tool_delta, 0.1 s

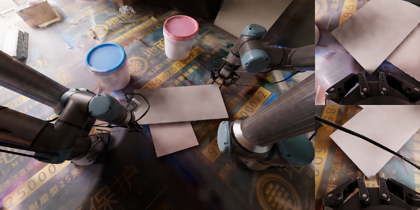R 335 626 425, -11 99 -12, -76 0 65, 41. L -132 624 190, 10 99 13, 76 1 -65, 41. Camera 651, -2 90 43, 100 2 0

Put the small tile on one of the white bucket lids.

R504500501500501500499 L504502497499502500499
